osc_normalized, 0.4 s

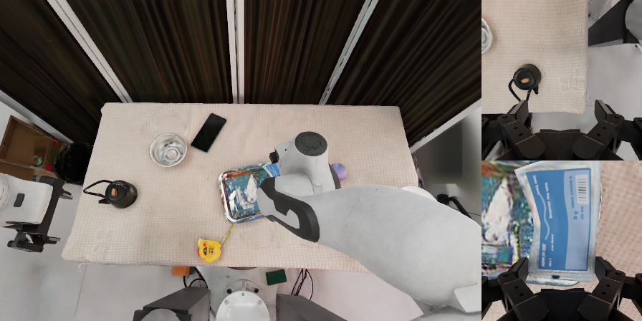R 451 -102 67, -4 0 -100, 39 -92 -2, 79. L 279 436 318, 0 0 -100, -100 -2 0, 85. Camera 217 30 897, 37 3 -93, 8 -100 0

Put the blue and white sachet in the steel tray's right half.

[-0.063, 0.061, -0.060, -0.003, 0.004, -0.093, -0.63, 0.000, 0.000, 0.000, 0.000, 0.000, 0.000, -1.00]
